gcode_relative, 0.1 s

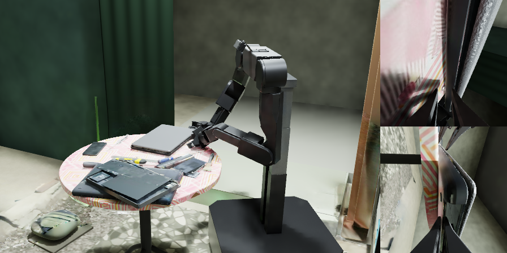R 310 -278 1, 65 75 12, -10 -7 99, 4. L 308 -118 17, 53 -69 -48, 44 -26 86, 18. Camera 524 1844 819, -10 -93 -34, -99 11 0

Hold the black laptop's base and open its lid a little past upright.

T1 G91 G1 X0.0 Y0.0 Z0.0 A0.0 B0.0 C0.0 S0.0
T2 G91 G1 X1.1 Y-0.9 Z0.0 A0.0 B0.0 C0.0 S18.0
